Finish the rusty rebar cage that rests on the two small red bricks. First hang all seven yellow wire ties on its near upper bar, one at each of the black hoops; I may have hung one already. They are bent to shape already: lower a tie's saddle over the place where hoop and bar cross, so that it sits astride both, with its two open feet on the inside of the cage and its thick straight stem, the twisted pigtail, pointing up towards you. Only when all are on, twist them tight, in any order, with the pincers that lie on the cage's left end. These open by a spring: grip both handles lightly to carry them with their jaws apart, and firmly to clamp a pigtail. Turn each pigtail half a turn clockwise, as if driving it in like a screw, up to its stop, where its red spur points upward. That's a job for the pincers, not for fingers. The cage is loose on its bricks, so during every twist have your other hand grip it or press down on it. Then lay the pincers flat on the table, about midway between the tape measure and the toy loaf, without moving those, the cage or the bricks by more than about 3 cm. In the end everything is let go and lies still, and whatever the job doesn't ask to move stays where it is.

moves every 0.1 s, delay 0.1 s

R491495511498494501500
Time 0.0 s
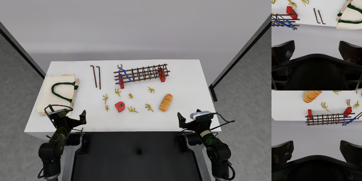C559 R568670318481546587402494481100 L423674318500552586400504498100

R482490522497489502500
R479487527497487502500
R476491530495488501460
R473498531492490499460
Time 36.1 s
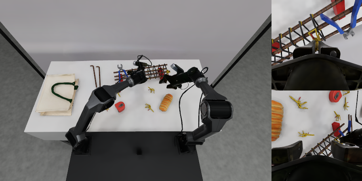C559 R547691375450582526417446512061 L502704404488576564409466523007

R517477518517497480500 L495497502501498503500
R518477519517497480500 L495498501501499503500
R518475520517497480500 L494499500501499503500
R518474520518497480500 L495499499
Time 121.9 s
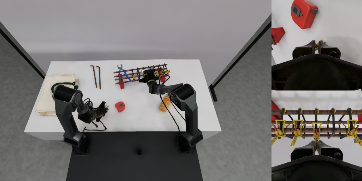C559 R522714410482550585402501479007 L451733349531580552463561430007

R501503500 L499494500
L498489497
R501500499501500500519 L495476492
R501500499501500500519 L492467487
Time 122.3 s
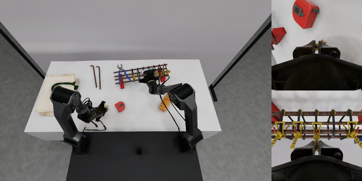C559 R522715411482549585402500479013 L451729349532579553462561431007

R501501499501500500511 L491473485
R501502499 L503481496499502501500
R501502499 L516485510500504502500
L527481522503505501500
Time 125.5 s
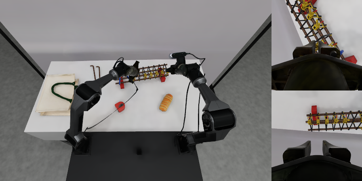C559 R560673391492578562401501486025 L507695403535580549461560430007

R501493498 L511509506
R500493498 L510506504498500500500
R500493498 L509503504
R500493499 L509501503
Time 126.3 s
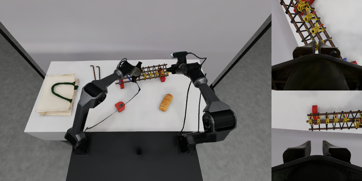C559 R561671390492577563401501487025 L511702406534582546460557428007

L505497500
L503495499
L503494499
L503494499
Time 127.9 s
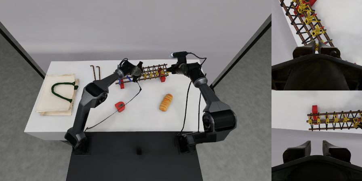C559 R561671390492577563401501487025 L512701406535582545461556427007

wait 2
L500504501501498499500
L500507501502496498500
L501511501501496498500
L500514502501497499500
L499513503
L499515503
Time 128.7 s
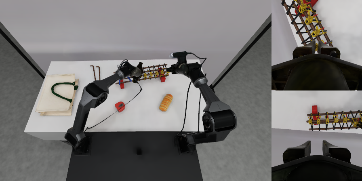C559 R561672390492577563401501487025 L512703406535581547465558427007

L498517503
L498519503
L497519502
L497519503
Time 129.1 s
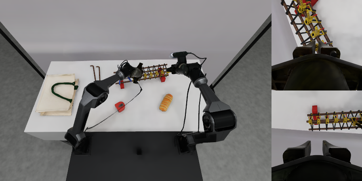C559 R561672390492577563401501487025 L513704407535580548465559427007

L497519502
L498520501
L498519500
L498519500
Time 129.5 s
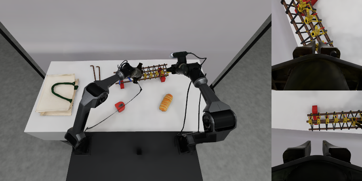C559 R561672390492577563401501487025 L512705407535580548465559427007

L498519500499500502519
L498519500499500502519
L498518500498500502512
L498514500
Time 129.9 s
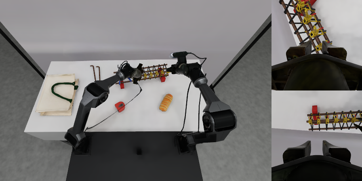C559 R561672390492577563401501487025 L513707407535580548465559427024

L497512501
L497510501
L497505501
L498497502
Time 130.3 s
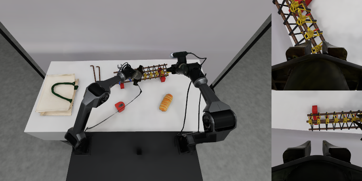C559 R561672390492577563401501487025 L513711406534582546464557426024

L499495502
R487506505500498498500 L497489497
R475512510499497497500 L495483493
R466516514499496497500 L493478490
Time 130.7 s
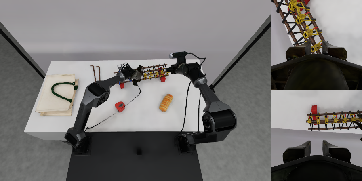C559 R557672390491578562401501485025 L511710406534582546464557426024

R464519518499497496540 L493476489
R463518519500497496540 L492477488
R463517519501497497537 L491479487
R463517519502497497517 L480478489501501502500
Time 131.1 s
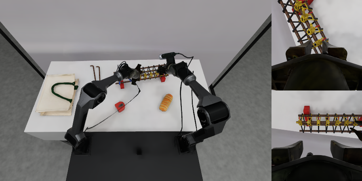C559 R545679394492579561402505481070 L509703403535581548465558427024

R462517519503497497506 L470475492503502504500
R462517519503498497500 L464474494504504506500
R462517519504498498500 L460474496505505507500
R462518519504498498500 L460474496505505508500
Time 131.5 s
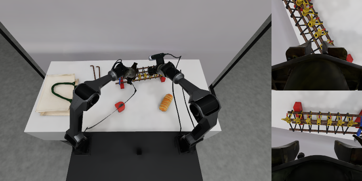C559 R533685399492578562403508478075 L500695401533580550460560430024

R462517519504497499500 L461476494505506508500
R462517518504497499500 L461477494505506508500
R461517518505498500500 L460477494506507509500
R461517518505498500500 L460478493505507509500
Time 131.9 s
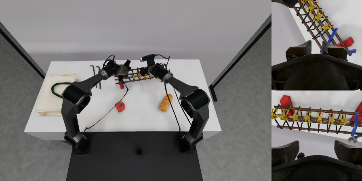C559 R521691403491576565403509476075 L487687400530579553451561437024

R460518518506498501500 L460479492505508510500
R460518518506498501500 L461481492506509511500
R461517517506498502500 L463483492506509511500
R461517517506497502500 L466486492505510511500
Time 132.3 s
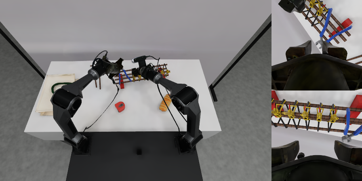C559 R508697408489572569404510475075 L474681399525578557438558447024

R460517517506497503500 L468488492504510512500
R461517517506498503500 L470489492504510512500
R460517517506498504500 L473492491504510512500
R460518517507498504500 L475494491503511512500
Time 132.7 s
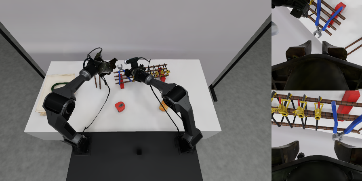C559 R495702413485567572404507473075 L463677397522578559426552458024

R461517516507497504500 L477495492503510511500
R461517516507497505500 L478496492502511511500
R460517516507497506500 L479497492502511511500
R461517515507497507500 L481498492502511511500
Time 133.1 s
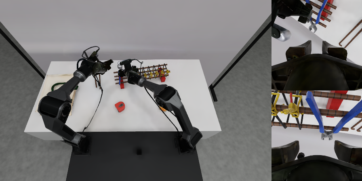C559 R482708417479561576404503471075 L456676395519578559415543469024

R474512510505498504500 L479498491502512513500
R487507505503499502500 L476498491502514515500
R496502503 L472498490502515517500
R499499503 L471498490502516518500
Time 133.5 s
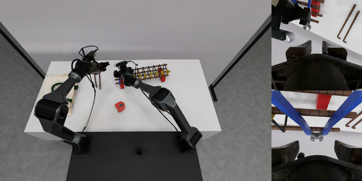C559 R476712419475558578405500470075 L447675393514579559406529484024

R499500503 L471497490502516517500
R499500503 L472496491502514516500
R499501502 L479496492501511512500
L483496493501508509500
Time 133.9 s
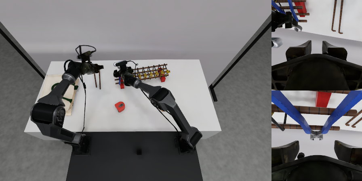C559 R475711420475557578405500469075 L438674391509580560401512500024

L486496493501506507500
L488495494501505505500
L490496494500504504500
L492496495500504503500
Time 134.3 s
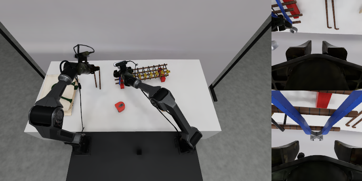C559 R475712420475557578405501469075 L433673390507579561400505505024

L493497495500503503500
L494497495500503502500
L494497495500503502500
L496497495
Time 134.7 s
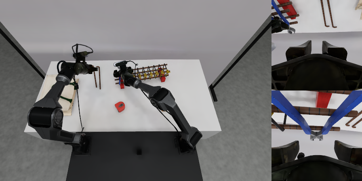C559 R475712420475557579405501469075 L430672390505579561400500509024

L499498496
L501499496
L502500496
L503499496
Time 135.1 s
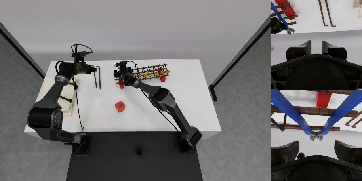C559 R475712420475557579405501469075 L429672390505579561401498511024

L503499496
L502499497
L502500498
hold
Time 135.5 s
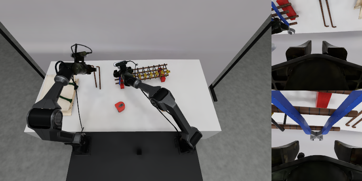C559 R475712420475557579405501469075 L429672389506579561401500511024

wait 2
R500505502
R499511505
R498516506
R499517507
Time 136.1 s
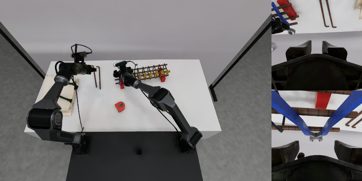C559 R474714421475557578405500469075 L429672389506579561401500511024

R501512506
R501509505
R501507504
R501507504
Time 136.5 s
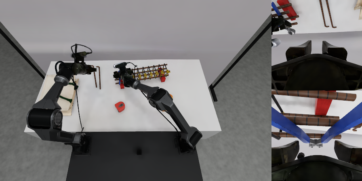C559 R474718422475557578405501469075 L429672389506579561401500511024

R501507504
R501507504
R501507505
R502505504
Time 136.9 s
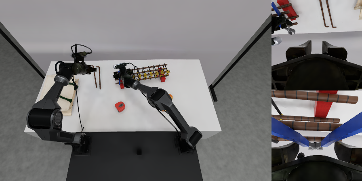C559 R474720423475557578405501469075 L429672389506579561401500511024

R502503503
R502501502
R502500502
R502500501
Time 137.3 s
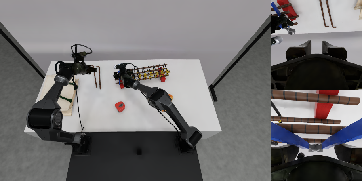C559 R474721423475557578405501469075 L429672389506579561401500511024

R502501501499500500472
R502500501499500500472
R501500501499500500484
hold
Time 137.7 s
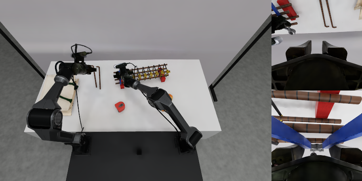C559 R474721423475557578405501469052 L429672389506579561401500511024

hold
hold
R500501500500501500506
hold
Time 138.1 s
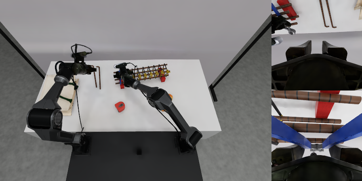C559 R474721424475557578405500469052 L429672389506579561401500511024

hold
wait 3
R501493497
R501486495
R502472493 L505505502498497495500
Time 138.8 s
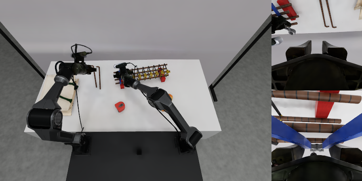C559 R474721423475557578405500469052 L429672389506579561401500511024

R502458492 L510510504496494490500
R500453493 L512512505495493488500
R499458493504494495500 L516516506493491485512
R501468492506490488500 L519518508492490483512
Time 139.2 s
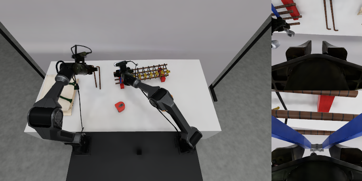C559 R476712422477559578405502470052 L432675389510581558401510504029

R503477491507487483500 L521518509491489481507
R504481490507486481500 L523518509491488480500
R504480491507485480500 L523517509490488480500
R503477492508485480500 L523517509490487480500
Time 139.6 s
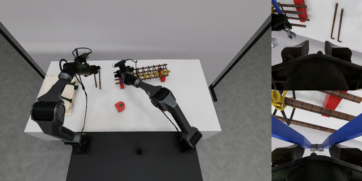C559 R478710419478560577412522458052 L438681391520583552405530488035

R503476492509485480500 L523517509490487481500
R503477491508485480500 L523517509490487481500
R504478491508485480500 L523517509489487481500
R504478491508485480500 L523516509489487481500
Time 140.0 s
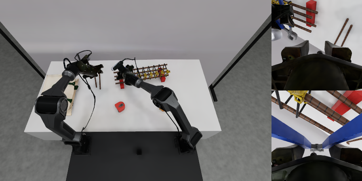C559 R481707416479560577427543447052 L444686393529584546416546470035

R504479491508485480500 L522516509489487482500
R504479491508485480500 L522516508489487482500
R504479492508485480500 L522515508488487483500
R504479492508485480500 L523515509488486483500
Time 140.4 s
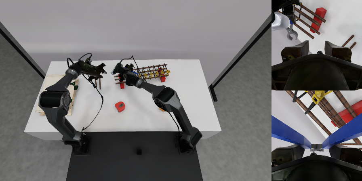C559 R483704414480560577447560440052 L449692396538583541432555452035

R504479492508485480500 L522515509488486483500
R505480491508484480500 L522516508488486483500
R505481491508484480500 L522516508487486484500
R505481491508484480500 L522515509487486484500
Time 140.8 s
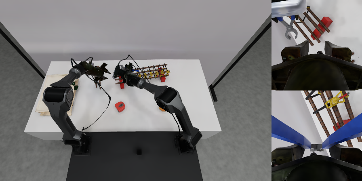C559 R486702412480560578472572437052 L455697398546581537451558435035

R503481491508484480500 L521515509487486484500
R503481491508484481500 L520515508487486484500
R501483494506489487500 L515510506491491489500
R502484494505490488500 L514509506492492490500
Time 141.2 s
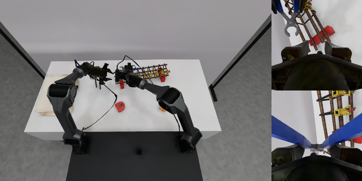C559 R488700410480560578498579439052 L460702400553578534471554421035

R502484494505491489500 L514508506492492491500
R503485494505490488500 L514509506492492491500
R501486495504493492500 L512507504494494493500
R501486496504494494500 L510506504495495494500
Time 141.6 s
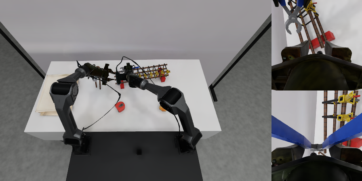C559 R489698409480560578513580442052 L462704401557576533483550415035

R501486496504494494500 L510506504495495494500
R501486496504493493500 L510507504495495494500
R501486496504493492500 L510507505494495494500
R501486496505493492500 L510506505494494494500
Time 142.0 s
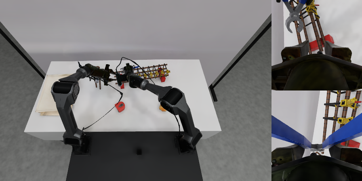C559 R489698408481560578522580444052 L464706402559574532490546412035

R500486496504495495500 L508504504496496495500
R500487497503497498500 L506503503498498497500
R499487498502498500500 L505502503
R499488499502498500500 L504502502
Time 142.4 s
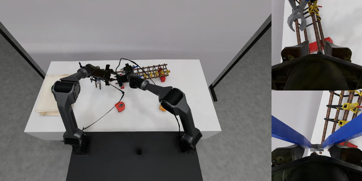C559 R490697407481560578527580446052 L465707403560573532495544410035

R499488499 L503501503
R499488499 L504501503
R499490499 L503501502
R499494499 L502501501
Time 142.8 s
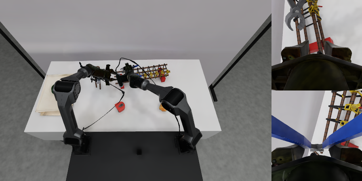C559 R490695407480558579528580447052 L466707403560573532495544410035

R499498499
hold
hold
R502499497502495494500 L505505502495495496500
R504498494503491487500 L510510504491491491500
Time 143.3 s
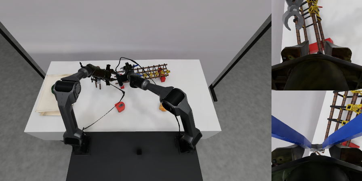C559 R490694407480558579529580448052 L466708404561573532496543410035

R505497493505487482500 L514514505487487488500
R505495493506486480500 L515516505485486487500
R505495493506486480500 L510510504490490491500
R505495493505486480500 L505504503495494495500
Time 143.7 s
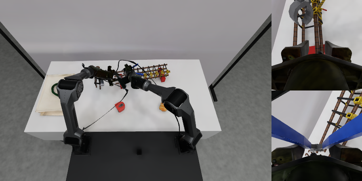C559 R492693405480559578551574458052 L470713405565569531514529405035

R506496493505486479500 L501500501498497498500
R507497493505486479500
R508498493505486479500
R508498493505486479500
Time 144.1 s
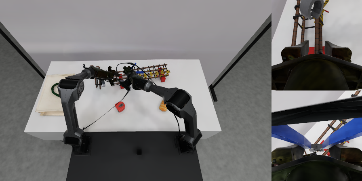C559 R493692402479559578572563471052 L470713406566569531516528405035

R508498493505486479500
R508498493505486479500
R507498493505486479500
R508498494506486479500
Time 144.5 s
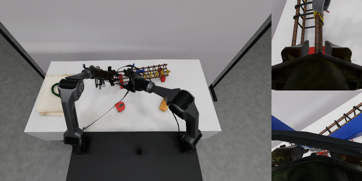C559 R495690400479560577587547487052 L470713406566569531516528405035

R508498494506486479500
R508499494505486479500
R508499494505486478500
R508499493505486478500
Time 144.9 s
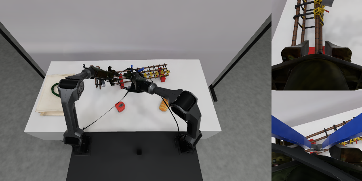C559 R497690398479560577596527505052 L470713406566569531516528405035

R508500493505486479500
R508500493505486479500
R508500494505486478500
R508500494505486478500
